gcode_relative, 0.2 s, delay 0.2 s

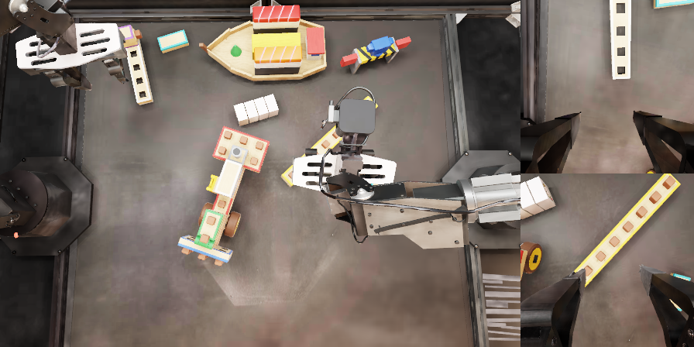R 77 -112 132, 48 -3 -87, -5 -100 1, 53. L 212 290 151, 1 -1 -100, 19 -98 2, 52. Camera -29 15 697, 13 0 -99, -1 -100 0

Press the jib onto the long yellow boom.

T1 G91 G1 X8.4 Y-7.7 Z-2.2 A0.6 B2.5 C-4.2 S53.9
T2 G91 G1 X-0.1 Y0.1 Z-13.4 A0.1 B0.1 C0.2 S53.2
